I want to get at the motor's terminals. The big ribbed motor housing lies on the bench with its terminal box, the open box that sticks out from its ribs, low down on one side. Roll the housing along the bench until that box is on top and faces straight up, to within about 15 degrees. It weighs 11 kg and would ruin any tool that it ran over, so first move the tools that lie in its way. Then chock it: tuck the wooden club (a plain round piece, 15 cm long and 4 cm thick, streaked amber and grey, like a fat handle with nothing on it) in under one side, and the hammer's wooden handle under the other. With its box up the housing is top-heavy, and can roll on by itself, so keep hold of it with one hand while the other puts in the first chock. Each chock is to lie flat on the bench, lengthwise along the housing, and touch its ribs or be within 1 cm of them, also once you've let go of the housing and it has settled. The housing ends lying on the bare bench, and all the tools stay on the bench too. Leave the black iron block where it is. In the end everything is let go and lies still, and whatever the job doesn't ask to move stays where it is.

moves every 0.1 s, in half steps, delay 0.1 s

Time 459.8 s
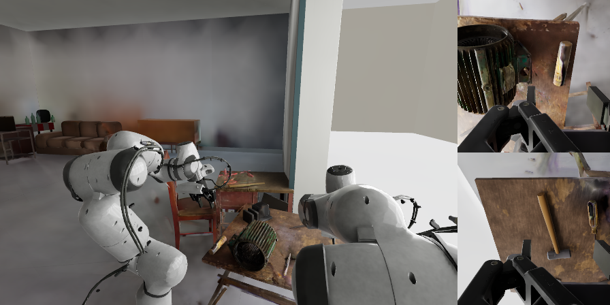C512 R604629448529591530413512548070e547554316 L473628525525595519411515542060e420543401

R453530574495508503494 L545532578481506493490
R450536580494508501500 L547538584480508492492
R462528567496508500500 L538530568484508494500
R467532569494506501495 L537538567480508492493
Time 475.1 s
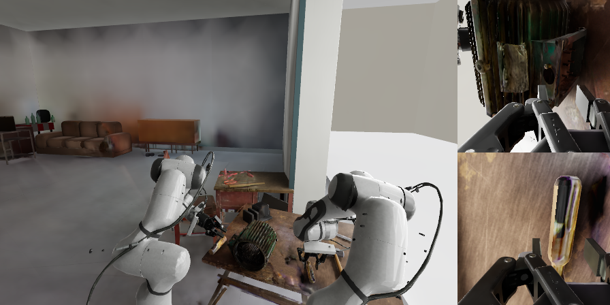C512 R599701506501600502401501513052e599565410 L494680549586542471462591520038e448570482

R499524503
R499524503
R500522504
R500516504
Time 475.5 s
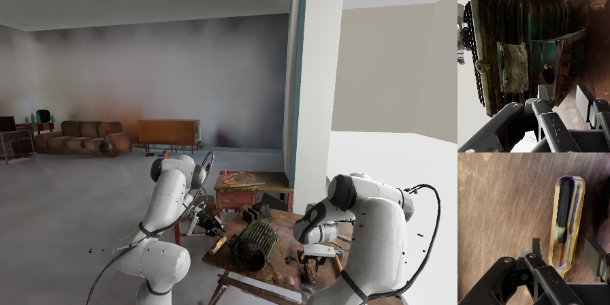C512 R599704506501600502401501513052e599567411 L494680549586542471462591520038e448570482

R499510503
R501506502
hold
hold
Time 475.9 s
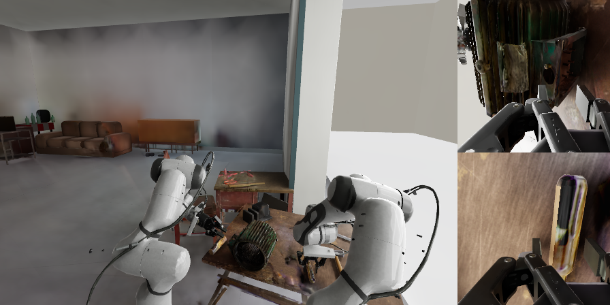C512 R599705507501600502401501513052e599568412 L494680549586542471462591520038e448570482

hold
hold
hold
hold
